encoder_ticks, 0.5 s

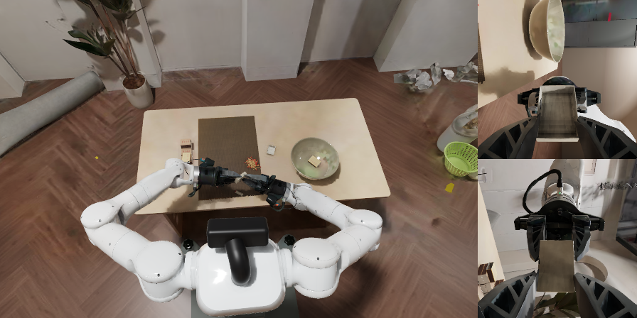R joints -47 -38 3 -81 -50 -33 -58, 397 -33 183, 24 94 24, 2 -25 97, 32. L joints 27 -36 0 -93 -142 44 -14, 385 0 192, 1 -97 -26, 1 -26 97, 32. Camera -118 -1 1262, 49 -1 -87, -3 -100 -1
1513,1618,2077,1127,1479,1668,1386,32,2356,1643,2045,986,436,2547,1892,32

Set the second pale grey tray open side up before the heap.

1506,1627,2074,1135,1472,1663,1364,44,2354,1650,2044,983,453,2546,1888,26
